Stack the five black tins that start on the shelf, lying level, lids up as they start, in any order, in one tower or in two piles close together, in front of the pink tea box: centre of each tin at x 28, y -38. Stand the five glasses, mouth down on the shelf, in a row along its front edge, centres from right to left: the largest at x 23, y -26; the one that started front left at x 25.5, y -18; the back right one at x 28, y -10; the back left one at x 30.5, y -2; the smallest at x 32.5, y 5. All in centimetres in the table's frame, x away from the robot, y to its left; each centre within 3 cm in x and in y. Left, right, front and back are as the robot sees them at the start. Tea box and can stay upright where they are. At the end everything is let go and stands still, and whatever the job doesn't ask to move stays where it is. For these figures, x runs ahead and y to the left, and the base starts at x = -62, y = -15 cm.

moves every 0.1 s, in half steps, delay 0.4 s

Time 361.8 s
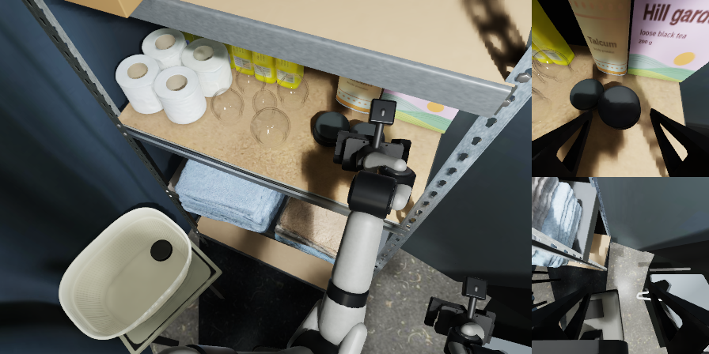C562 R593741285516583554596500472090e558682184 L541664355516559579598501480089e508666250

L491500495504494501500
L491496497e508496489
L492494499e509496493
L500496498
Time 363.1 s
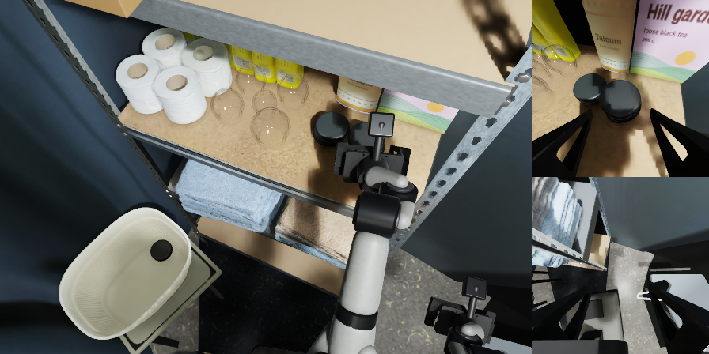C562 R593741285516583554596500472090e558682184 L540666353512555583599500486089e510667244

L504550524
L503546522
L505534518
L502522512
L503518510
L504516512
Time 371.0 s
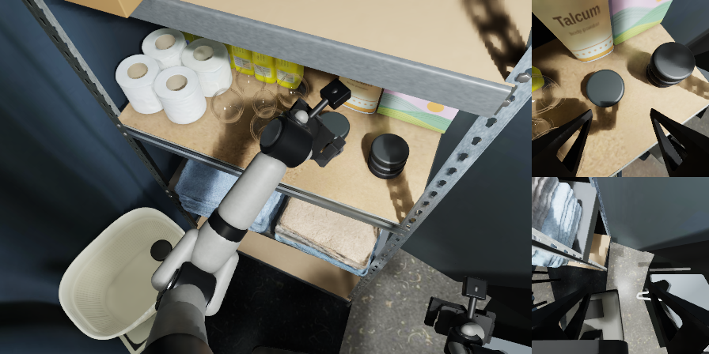C562 R593741285516583554596500472090e558682184 L516665364546582533558500419089e456645278

L505500495
L505500495
L504498497
hold
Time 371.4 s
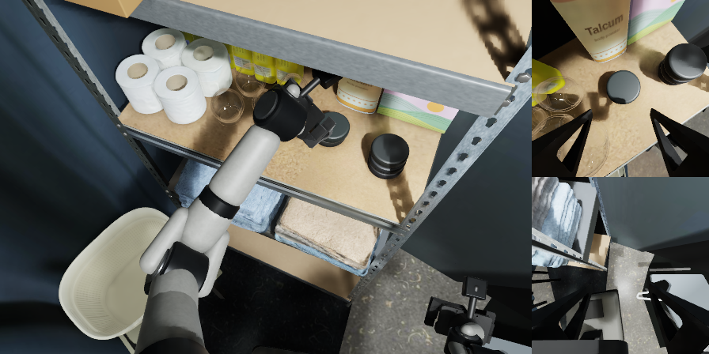C562 R593741285516583554596500472089e558682184 L514662367545584532557501418089e455637282

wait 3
L513514506
L526532514
L533540519
L531534518
L525524517
L516516514
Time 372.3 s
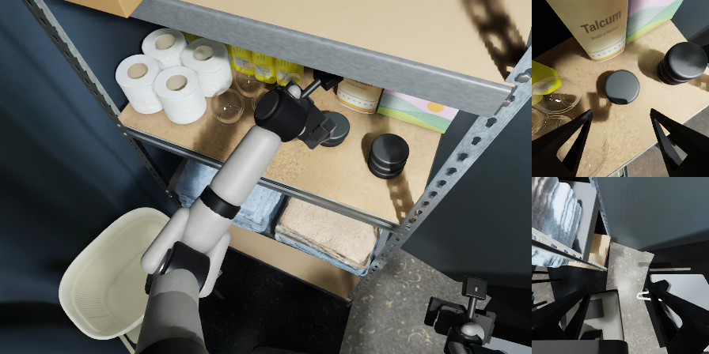C562 R593741285516583554596500472089e558682184 L516665368545584530556499417089e457638282

L510512513
L508512513
L508510513
L508508511
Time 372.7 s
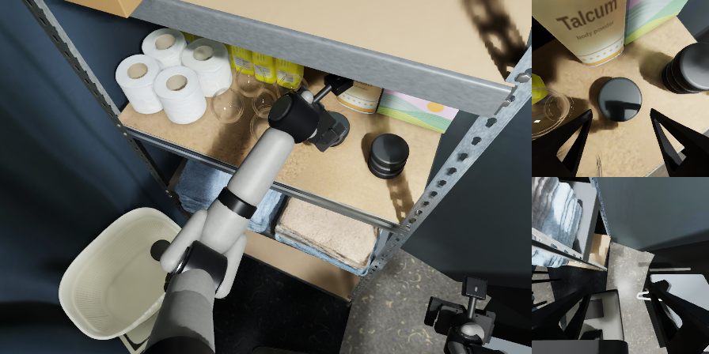C562 R593741285516583554596500472089e558682184 L521671370546584529556499417089e462640282

L506506511
L506506513
L506508513
L501502510
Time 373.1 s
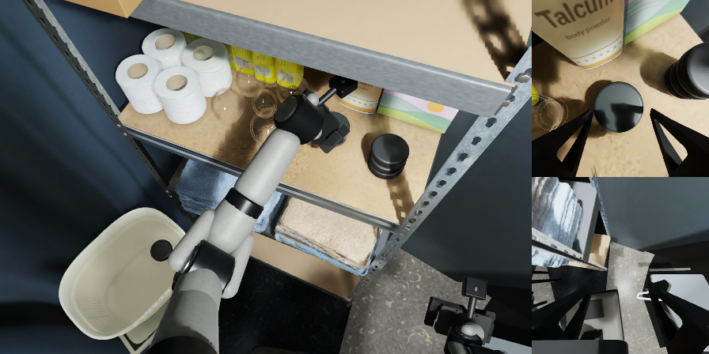C562 R593741285516583554596500472089e558682184 L523675371545584529555499417089e466640283

L499496508
L497496508
L497496508
L497496507
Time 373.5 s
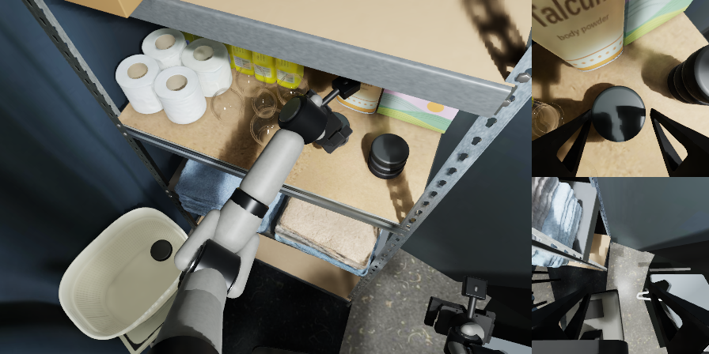C562 R593741285516583554596500472089e558682184 L525677372545584529555499417089e467640283

L497496507
L497496505
L500496502
L500496502
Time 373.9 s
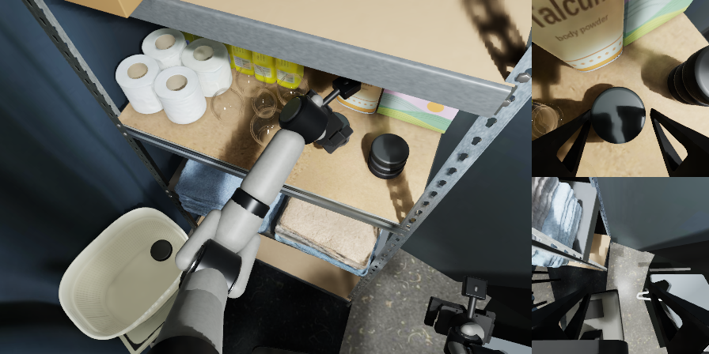C562 R593741285516583554596500472089e558682184 L525677373545584529555499417089e468640283

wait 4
L498498500500502500495
L498498500500502500495
L498498498500500500495
L500498498500500500495
L500498498500500500495
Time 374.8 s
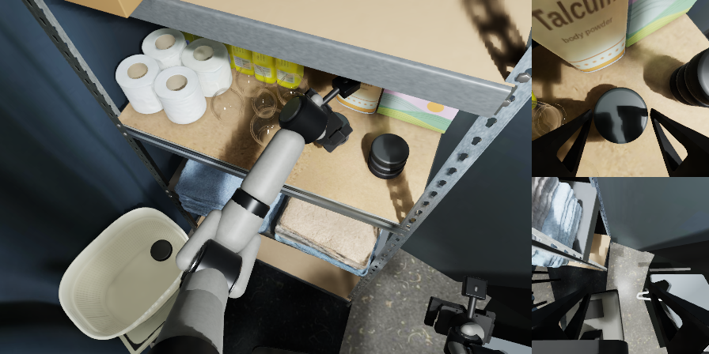C562 R593741285516583554596500472089e558682184 L525676373545584530555500417088e468640283

L500498498500500500495
L502498498500500500495
L500498500500500500495
L500498500500500500495
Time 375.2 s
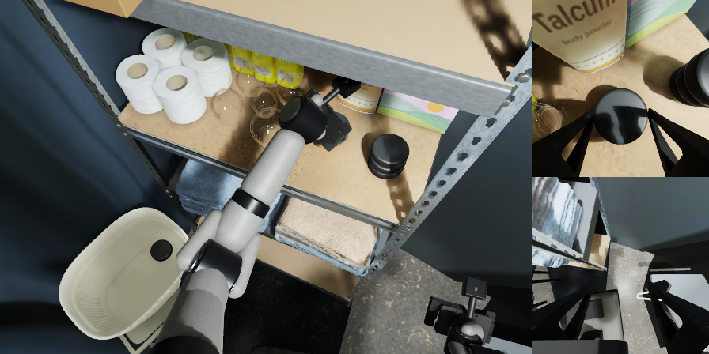C562 R593741285516583554596500472089e558682184 L525676373545584530555500417080e468640283

L500498500500500500495
L511488490500500500508
L522478483
L535452475
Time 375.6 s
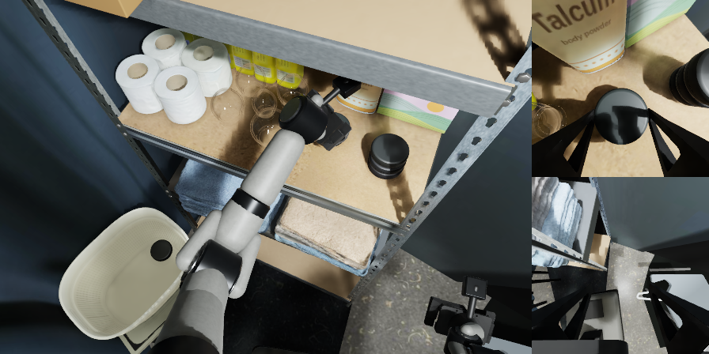C562 R593741285516583554596500472089e558682184 L525676373545584530555500417078e468641283

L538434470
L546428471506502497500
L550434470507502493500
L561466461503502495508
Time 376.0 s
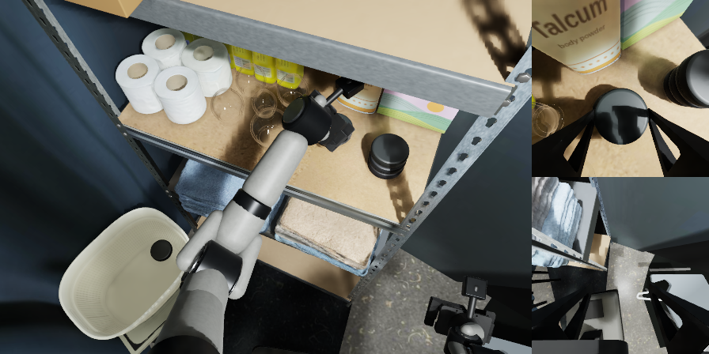C562 R593741285516583554596500472089e558682184 L527674370545584530556499417078e468640283

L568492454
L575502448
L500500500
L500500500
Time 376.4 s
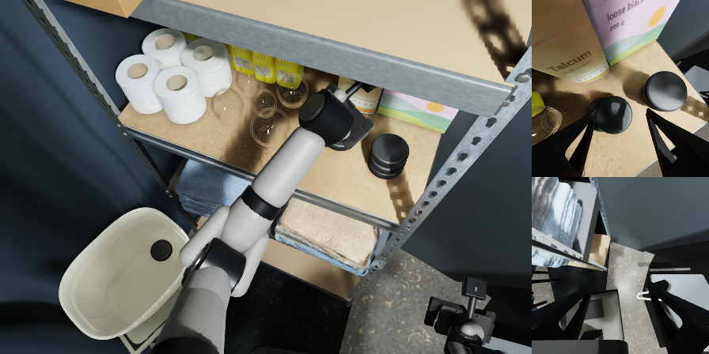C562 R593741285516583554596500472089e558682184 L536662364547582533556502417076e471640283

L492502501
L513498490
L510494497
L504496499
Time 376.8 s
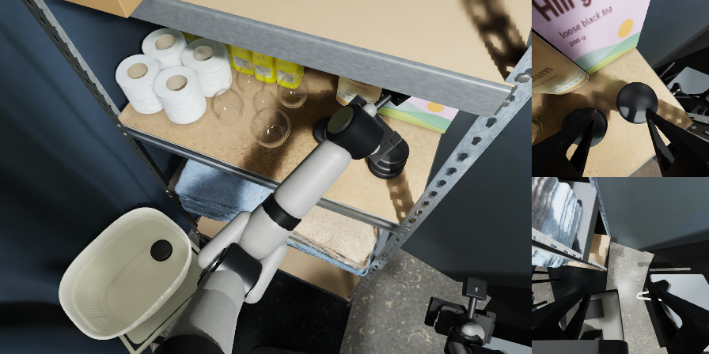C562 R593741284516583554596500472089e558682184 L542663360547582532556501417075e475642282

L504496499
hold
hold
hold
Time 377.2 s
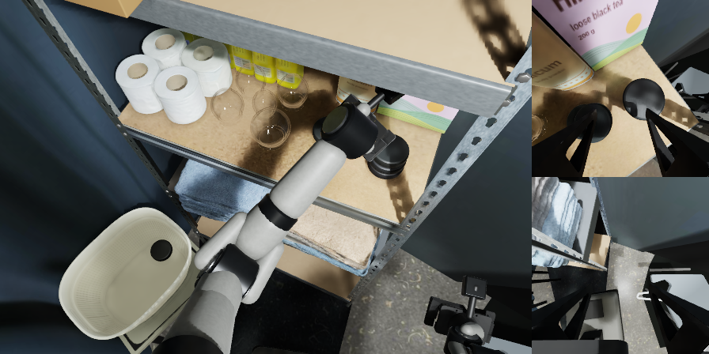C562 R593741285516583554596500472089e558682184 L542663359547582532556501417075e474642282

L484492502500500500515
L466488505500500498515
L436490507501500496510
L417494510503500493500
L413502511
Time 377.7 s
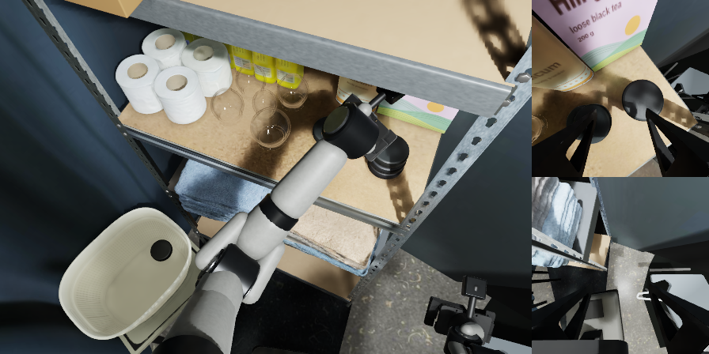C562 R593741285516583554596500472089e558682184 L543663359547582532555501417080e472642282

L420512506501502496500
L438504503
L450504501501500496500
L475502498
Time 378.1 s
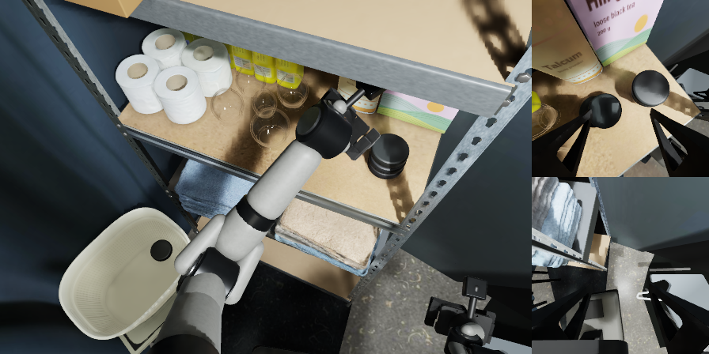C562 R593741285516583554596500472089e558682184 L530661360550580534556501417089e464644281

L493500497
L504498497
L504496497
L502496498
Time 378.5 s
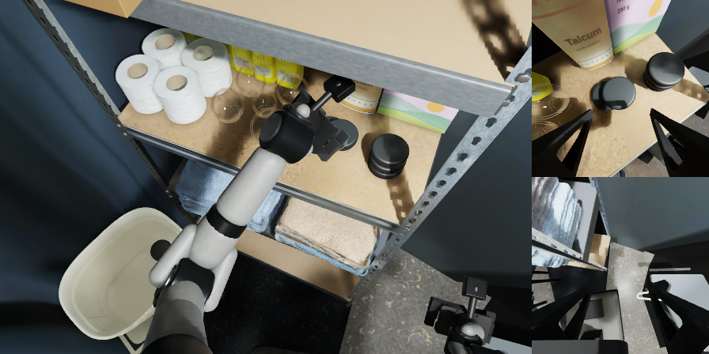C562 R593741285516583554596500472089e558682184 L520662361551578536556501417089e456646278

L502496498
hold
hold
hold
L509516509
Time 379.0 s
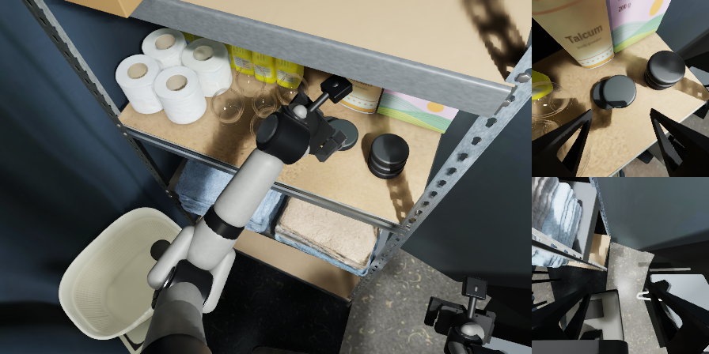C562 R593741285516583554596500472089e558682184 L520662361552578535556500417089e456646278

L521534517
L527546520
L525538521
L523526517
L516518512
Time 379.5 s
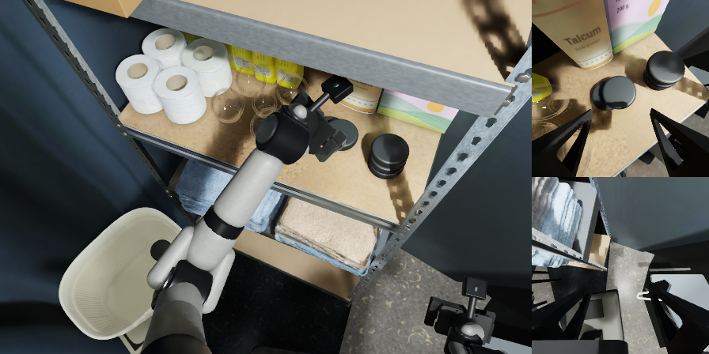C562 R593741285516583554596500472089e558682184 L522665362553578534555500416089e457647278

L514516510
L512516510
L511514508
L511512508
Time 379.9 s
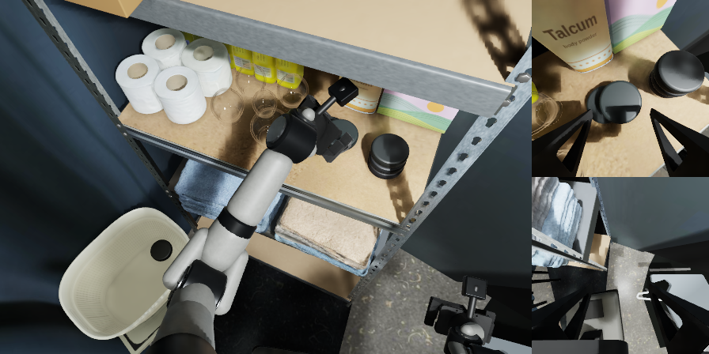C562 R593741285516583554596500472089e558682184 L525670365553578534555499417089e461649278

L511512508
L509512507
L509512507
L505508505
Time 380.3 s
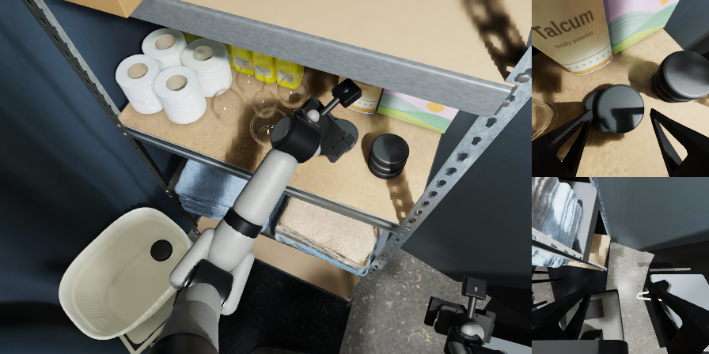C562 R593741285516583554596500472089e558682184 L527673367553578534555499417089e464649278

L503504504
hold
hold
hold
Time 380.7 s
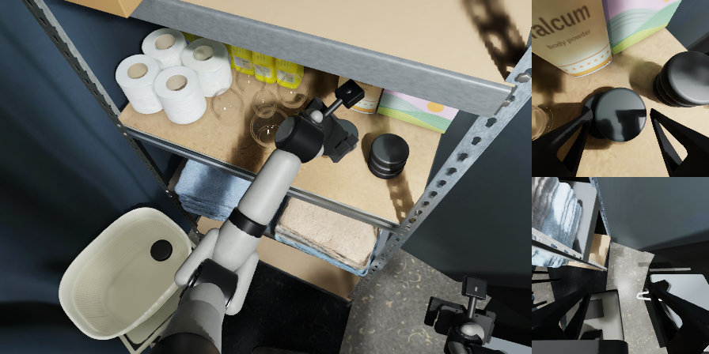C562 R593741285516583554596500472089e558682184 L529675367553578534555499417089e465650278

hold
hold
hold
hold
hold
